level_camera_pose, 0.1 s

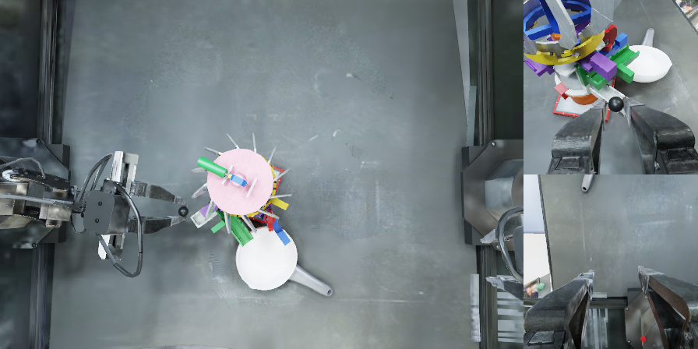R 299 477 -82, -40 90 -18, 3 21 98, 42. L -128 573 -24, 85 50 -13, -16 1 -99, 14. Camera 721, 0 100 6, 100 0 0
R575619229460590482503521598042 L468643244585550487484501401014

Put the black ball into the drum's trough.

L467646243584552485483501402000
